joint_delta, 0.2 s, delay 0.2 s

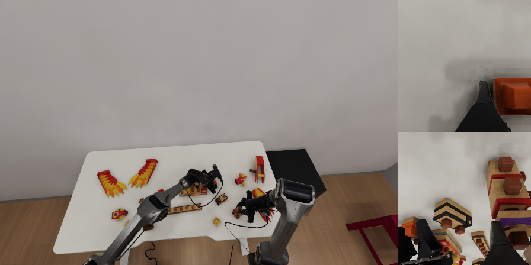R joints -22 110 -29 65 37 17, 227 -273 89, 11 52 -85, -98 20 -1, 31. L joints -44 166 -138 -19 40 40, 405 -170 18, 15 -48 -87, -96 -29 0, 48. Camera -61 -56 1073, 63 -4 -77, -8 -100 -1

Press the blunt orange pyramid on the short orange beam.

R500501500500500499469 L500501500502500499496
